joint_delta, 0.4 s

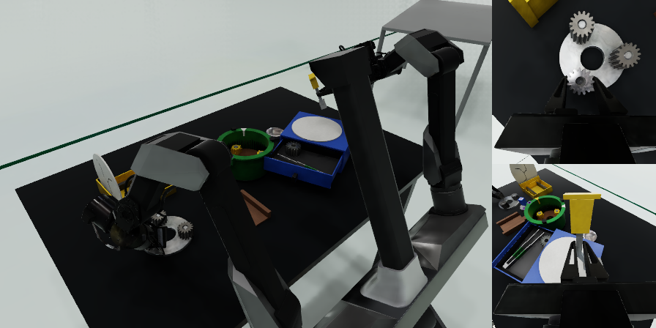R joints -20 78 -59 -11 60 -26, 418 -294 213, 64 65 -42, 71 -70 0, 10. L joints 25 96 -55 3 -44 53, 376 389 39, 46 -38 -80, -64 -77 -1, 42. Camera -218 593 694, 61 -53 -59, -66 -75 0

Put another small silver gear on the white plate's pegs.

R500500500500500500490 L494516507478505494458
